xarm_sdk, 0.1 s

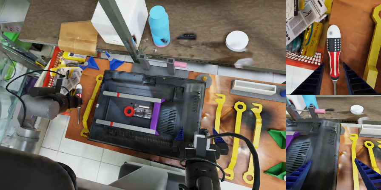R 241 -216 146, 80 12 -59, 13 -99 -4, 103. L 296 346 15, 32 8 -94, 22 -98 -1, 46. Camera 179 -173 854, 22 23 -95, 18 -96 -20
right.set_servo_cartesian([240.9, -216.4, 145.7, -176.5, -54.0, 4.4])
right.set_gripper_position(850)
left.set_servo_cartesian([296.1, 346.3, 15.2, -179.6, -19.3, 12.3])
left.set_gripper_position(376)

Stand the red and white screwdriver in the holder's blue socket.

right.set_gripper_position(516)
left.set_servo_cartesian([297.2, 346.2, 15.3, -179.6, -19.3, 12.8])
left.set_gripper_position(0)
